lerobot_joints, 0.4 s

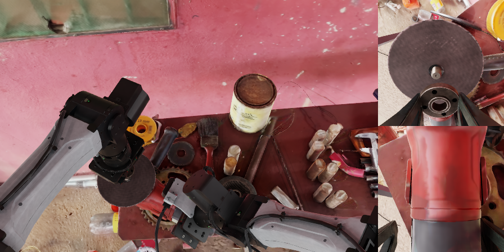R joints 50 98 49 -5 -8 -7, 241 13 50, 27 53 -80, 87 -50 -4, 84. L joints -30 109 99 -77 -3 -86, 322 129 154, 6 1 -100, 82 -57 4, 38. Camera 25 1 844, 49 -2 -87, -8 -100 -2
{"right_j1.pos": 50.0, "right_j2.pos": 97.8, "right_j3.pos": 48.5, "right_j4.pos": -4.8, "right_j5.pos": -7.7, "right_j6.pos": -6.7, "right_grip.pos": 86, "left_j1.pos": -30.4, "left_j2.pos": 109.1, "left_j3.pos": 99.0, "left_j4.pos": -77.4, "left_j5.pos": -2.6, "left_j6.pos": -86.1, "left_grip.pos": 39}

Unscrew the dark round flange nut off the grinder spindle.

{"right_j1.pos": 50.1, "right_j2.pos": 97.1, "right_j3.pos": 49.0, "right_j4.pos": -5.2, "right_j5.pos": -5.3, "right_j6.pos": -6.6, "right_grip.pos": 86, "left_j1.pos": -29.6, "left_j2.pos": 108.6, "left_j3.pos": 98.8, "left_j4.pos": -77.6, "left_j5.pos": -2.6, "left_j6.pos": -85.6, "left_grip.pos": 28}
